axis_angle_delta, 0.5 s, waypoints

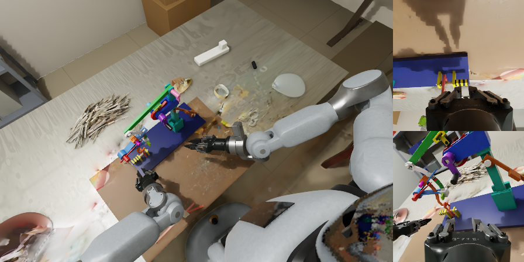R 431 -25 159, 66 62 -43, 39 -76 -51, 36. L 464 203 94, 76 8 -64, -10 99 0, 15. Camera 138 129 960, 36 -24 -90, -55 -83 0

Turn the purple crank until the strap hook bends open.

right position: 2.9 1.6 3.7; rotation: 0.03 -0.40 -0.92 12.2; gripper: 3.6
left position: -1.6 6.5 1.5; rotation: -0.01 -0.01 -1.00 7.1; gripper: 1.5
